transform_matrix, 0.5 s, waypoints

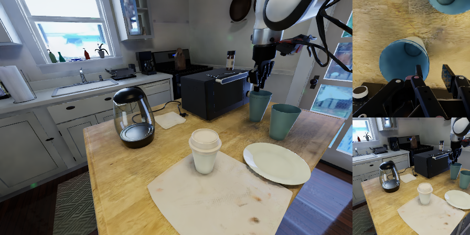R 606 -203 178, 0 -17 -99, 8 98 -17, 34. Camera 376 410 353, 71 -53 -46, -62 -78 -7
matrix: -0.997 0.075 0.002 0.606 0.074 0.983 -0.168 -0.203 -0.014 -0.167 -0.986 0.178; gripper: 0.034

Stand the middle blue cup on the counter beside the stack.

matrix: -0.998 0.057 -0.003 0.615 0.057 0.988 -0.143 -0.204 -0.005 -0.143 -0.990 0.167
